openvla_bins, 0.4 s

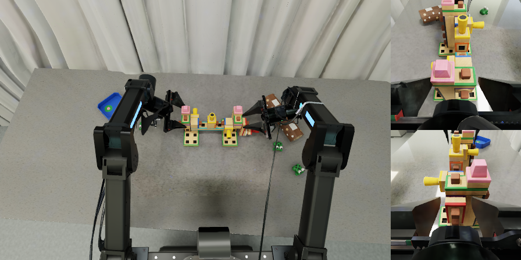R 188 -35 889, -90 19 40, 0 -90 44, 47. L -41 -49 898, 75 30 58, -3 90 -43, 78. Camera 936, -2 -43 -90

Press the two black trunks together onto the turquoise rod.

152 123 116 138 133 113 231 102 120 110 129 125 132 118
